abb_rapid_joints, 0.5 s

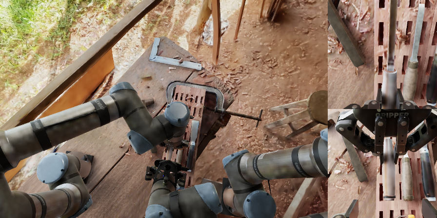R joints 27 -72 -126 -85 68 119, 78 -39 199, 42 0 -91, -1 -100 0, 87. L joints -137 -93 -111 -76 80 -47, 161 -40 164, -24 0 -97, 0 -100 0, 22. Camera 80 -26 1013, 28 5 -96, 18 -98 0
T_ROB_R: MoveAbsJ [27.1,-71.7,-125.6,-84.8,68.0,119.5], vmax, fine, tool0;
T_ROB_R: g_MoveTo 86.9;
T_ROB_L: MoveAbsJ [-137.1,-92.6,-111.4,-75.5,79.7,-46.7], vmax, fine, tool0;
T_ROB_L: g_MoveTo 22.3;

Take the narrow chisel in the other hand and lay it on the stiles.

T_ROB_R: g_MoveTo 87.6;
T_ROB_L: MoveAbsJ [-137.5,-92.3,-111.8,-75.6,79.7,-46.4], vmax, fine, tool0;
T_ROB_L: g_MoveTo 0.5;
